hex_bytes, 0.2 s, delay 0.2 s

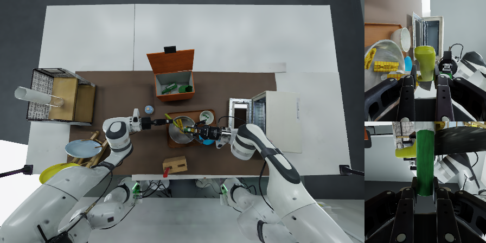R 36 642 13, -99 5 14, -14 -3 -99, 24. L -69 679 64, 97 20 10, 21 -98 -2, 30. Camera 874, 0 100 9, 100 0 0

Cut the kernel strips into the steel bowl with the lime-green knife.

7FB8007FF800800800FFC8047B2805800800800FEC
